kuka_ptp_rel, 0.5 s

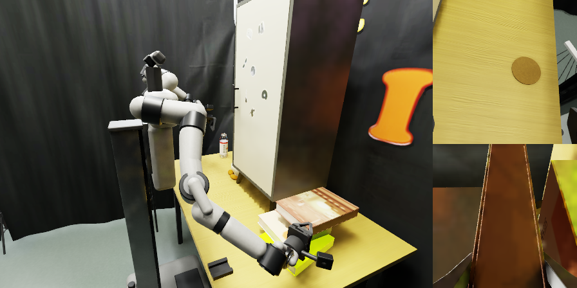R joints 12 46 23 -62 98 57 -51, 407 -468 138, 93 38 0, 0 1 -100, 41. L joints -44 102 -61 -112 51 -15 -73, 293 268 324, -7 -81 -58, -97 -8 23, 89. Camera -110 -893 672, 35 87 -34, 93 -37 0

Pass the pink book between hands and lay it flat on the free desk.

R: PTP_REL {A1 8.78, A2 0.01, A3 7.53, A4 -8.25, A5 4.06, A6 1.72, A7 4.05}
R: GRIP(0.0)
L: PTP_REL {A1 1.26, A2 0.36, A3 -1.76, A4 -0.23, A5 3.08, A6 0.64, A7 0.23}
L: GRIP(90.0)
